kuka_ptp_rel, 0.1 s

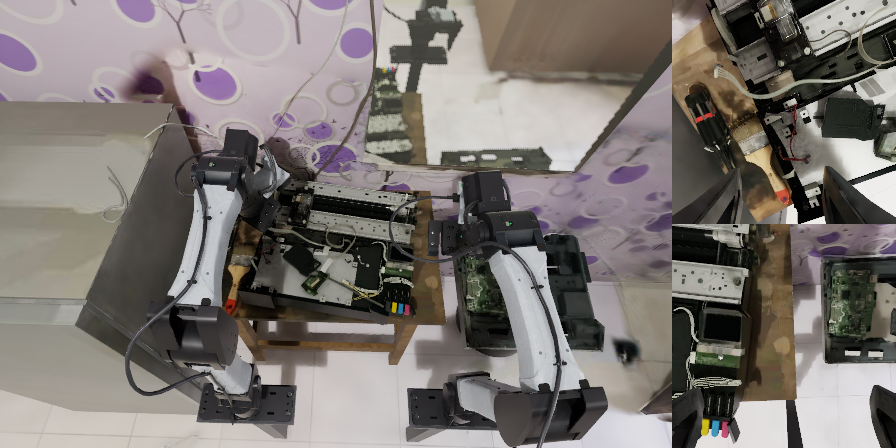R joints 7 73 81 -73 4 7, 279 -208 249, 44 -1 -90, -3 -100 0, 98. L joints -3 92 98 -78 4 29, 341 202 241, 32 -8 -95, -52 -85 -10, 50. Camera -136 25 965, 53 2 -84, 3 -100 -1

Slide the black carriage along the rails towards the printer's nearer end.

R: PTP_REL {A1 2.31, A2 0.03, A3 -1.33, A4 0.87, A5 1.41, A6 2.24}
L: PTP_REL {A1 -1.17, A2 2.26, A3 1.48, A4 0.00, A5 -0.24, A6 2.82}
L: GRIP(50.3)
